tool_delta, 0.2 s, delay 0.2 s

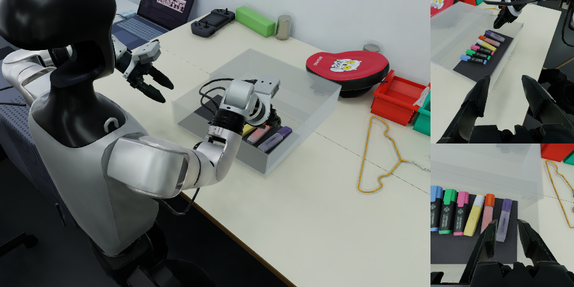R 141 581 669, 49 73 47, 81 -18 -56, 33. L -121 518 709, 78 59 -20, -23 -2 -97, 52. Camera 667, 0 70 71, 100 0 0

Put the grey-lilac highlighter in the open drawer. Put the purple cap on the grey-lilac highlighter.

R516494460532517495510 L500500500500500500499
